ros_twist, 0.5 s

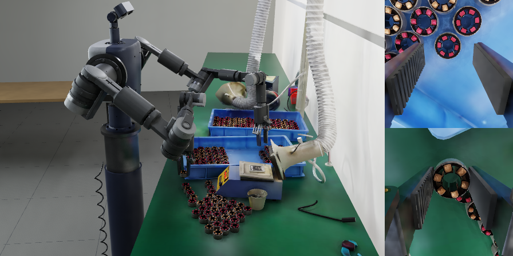R 315 -147 64, 0 0 -100, 97 -25 0, 32. L 672 206 77, 8 -7 -99, -66 -75 0, 45. Camera 522 -1776 869, -10 93 -34, 99 10 0

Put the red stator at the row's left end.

right_twist: {linear: {x: 0.000, y: -0.001, z: 0.057}, angular: {x: 0.00, y: 0.00, z: 0.00}}
right_gripper: {position: 0.026}
left_twist: {linear: {x: 0.000, y: 0.000, z: 0.044}, angular: {x: 0.00, y: 0.00, z: 0.00}}
left_gripper: {position: 0.047}
